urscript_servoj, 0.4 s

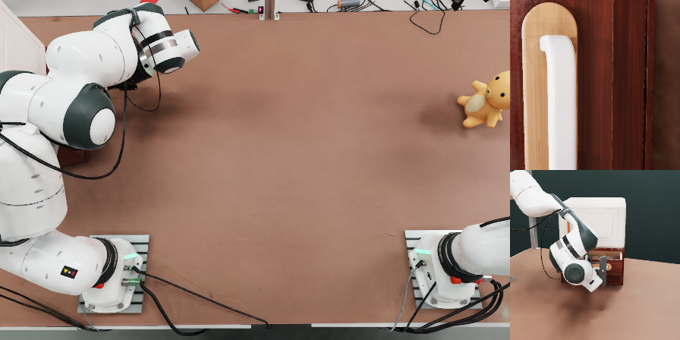R joints -21 40 1 -95 52 84 -54, 555 46 156, -22 91 -34, 9 -33 -94, 16. Camera -33 -472 1029, 31 2 -95, 0 -100 -2
servoj([-0.3586, 0.7006, 0.0235, -1.6663, 0.9075, 1.4583, -0.9425])
rq_move(210)

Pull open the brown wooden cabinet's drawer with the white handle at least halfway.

servoj([-0.3617, 0.7046, 0.0202, -1.6574, 0.9033, 1.4471, -0.9395])
rq_move(255)
